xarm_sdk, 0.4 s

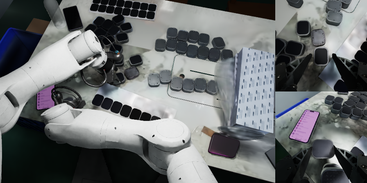R 362 293 38, 48 34 -81, 58 -82 0, 60. L 526 117 43, 16 -32 -93, -89 -45 0, 67. Camera 111 -39 835, 41 7 -91, 16 -99 0
right.set_servo_cartesian([361.8, 293.1, 38.1, -180.0, -35.8, 35.3])
right.set_gripper_position(626)
left.set_servo_cartesian([526.0, 117.2, 43.0, -179.9, -20.9, -63.1])
left.set_gripper_position(690)

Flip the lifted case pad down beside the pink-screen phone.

right.set_servo_cartesian([362.5, 293.8, 34.0, -179.7, -35.8, 35.1])
right.set_gripper_position(506)
left.set_servo_cartesian([525.5, 116.4, 35.5, -180.0, -21.1, -63.1])
left.set_gripper_position(696)
